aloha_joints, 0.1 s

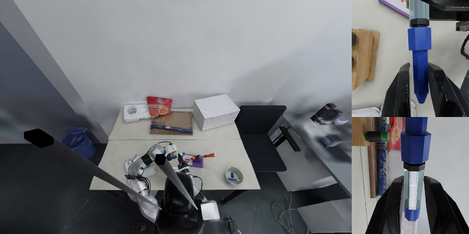R joints -18 -8 33 -19 -85 19 16, 332 -6 147, 93 36 3, -3 -2 100, 17. L joints -98 52 -62 3 -52 74 -48, 309 57 150, 7 -40 -91, -92 -38 9, 14. Camera -77 16 1019, 66 0 -75, 1 -100 0
[-1.719, 0.913, -1.082, 0.060, -0.903, 1.299, -0.837, 0.17, -0.319, -0.132, 0.573, -0.335, -1.487, 0.336, 0.274, 0.21]

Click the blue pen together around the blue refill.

[-1.718, 0.909, -1.080, 0.057, -0.903, 1.295, -0.834, 0.00, -0.318, -0.131, 0.587, -0.337, -1.496, 0.327, 0.272, 0.00]
